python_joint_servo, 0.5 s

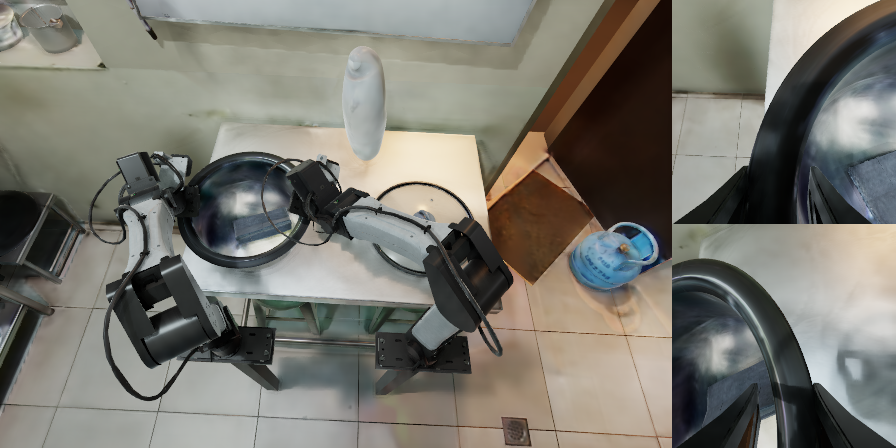R joints 48 89 59 -18 13 51, 310 60 141, 61 32 -72, -1 -91 -41, 35. L joints 30 71 47 -30 16 23, 302 337 138, 63 3 -78, 3 -100 -2, 38. Camera -169 -19 877, 49 1 -87, 4 -100 2
right.servo_j([0.832, 1.549, 1.026, -0.312, 0.234, 0.892])
right.gripper.move(0.035)
left.servo_j([0.521, 1.240, 0.822, -0.528, 0.285, 0.408])
left.gripper.move(0.038)

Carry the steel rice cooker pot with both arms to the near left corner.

right.servo_j([0.858, 1.558, 0.924, -0.206, 0.275, 0.908])
right.gripper.move(0.000)
left.servo_j([0.530, 1.288, 0.751, -0.448, 0.333, 0.422])
left.gripper.move(0.000)
